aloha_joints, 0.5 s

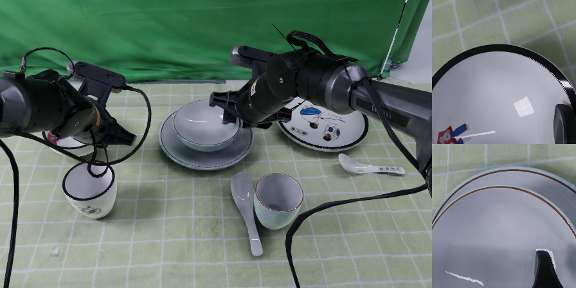R joints 27 132 -107 -3 30 30, 515 -19 55, 48 27 -83, 5 -96 -28, 33. L joints -15 111 -69 36 20 -26, 475 222 48, 59 5 -81, -22 -95 -22, 8. Camera 16 34 508, 69 -2 -72, 0 -100 3
[-0.260, 1.936, -1.208, 0.624, 0.353, -0.454, 0.09, 0.467, 2.312, -1.863, -0.060, 0.525, 0.517, 0.34]

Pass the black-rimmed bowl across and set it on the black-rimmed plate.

[-0.261, 1.888, -1.246, 0.493, 0.423, -0.314, 0.00, 0.388, 2.066, -1.794, 0.106, 0.780, 0.115, 0.34]
